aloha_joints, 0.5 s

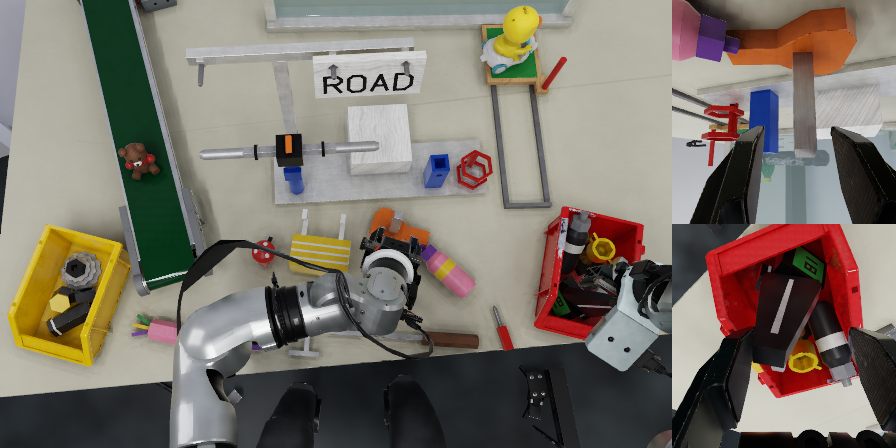R joints -63 -95 58 39 -3 -82 71, 243 -329 125, 10 3 -99, 56 82 8, 57. L joints -82 20 -69 2 66 -26 -68, 336 -74 82, 66 -22 -72, 33 95 1, 36. Camera 138 14 821, 28 0 -96, -2 -100 0
[-1.430, 0.342, -1.200, 0.039, 1.152, -0.447, -1.192, 0.45, -1.100, -1.660, 1.011, 0.676, -0.046, -1.426, 1.231, 0.69]

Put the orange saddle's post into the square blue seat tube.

[-1.448, 0.348, -1.177, 0.057, 1.157, -0.447, -1.193, 0.45, -1.100, -1.660, 1.011, 0.676, -0.046, -1.426, 1.231, 0.70]
